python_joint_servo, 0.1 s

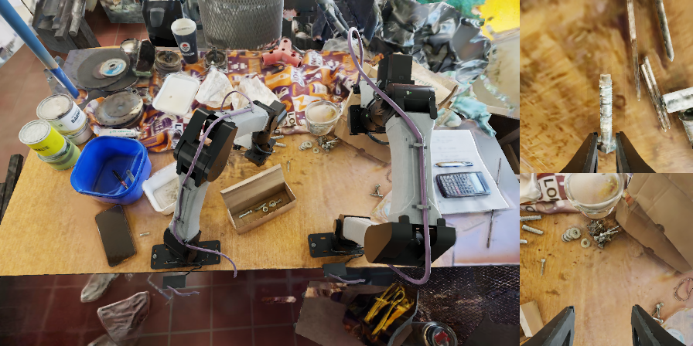R joints -9 66 79 -75 -4 -8, 250 -257 275, 47 0 -88, 0 -100 1, 37. L joints -38 122 86 -57 0 -96, 298 -4 19, -4 4 -100, 84 -54 -6, 12. Camera -179 25 874, 45 -3 -89, -7 -100 0
right.servo_j([-0.162, 1.154, 1.374, -1.309, -0.070, -0.143])
right.gripper.move(0.037)
left.servo_j([-0.672, 2.137, 1.494, -0.990, -0.002, -1.671])
left.gripper.move(0.012)

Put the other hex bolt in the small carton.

right.gripper.move(0.038)
left.servo_j([-0.697, 2.014, 1.623, -1.191, -0.031, -1.338])
left.gripper.move(0.007)
